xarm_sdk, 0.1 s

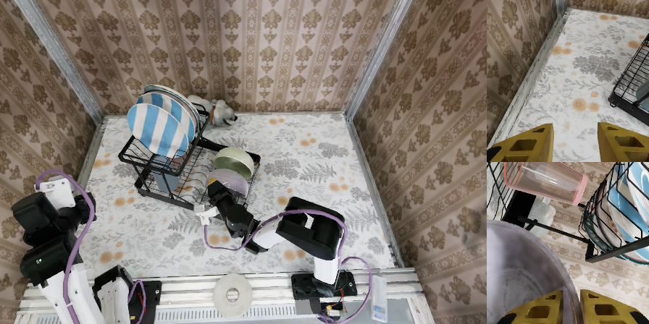R 301 35 161, 91 42 2, -16 32 93, 10. L 197 385 270, 80 25 -55, 30 -95 0, 30. Camera -136 -34 924, 56 -3 -83, -4 -100 1
right.set_servo_cartesian([300.8, 34.6, 161.2, 89.0, 21.0, 114.5])
right.set_gripper_position(85)
left.set_servo_cartesian([197.4, 385.1, 269.8, 179.6, -56.6, 17.7])
left.set_gripper_position(264)

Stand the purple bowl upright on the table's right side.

right.set_servo_cartesian([300.0, 37.3, 195.5, 85.7, 20.5, 114.3])
right.set_gripper_position(0)
left.set_servo_cartesian([197.4, 384.9, 269.6, 179.6, -56.6, 17.7])
left.set_gripper_position(261)
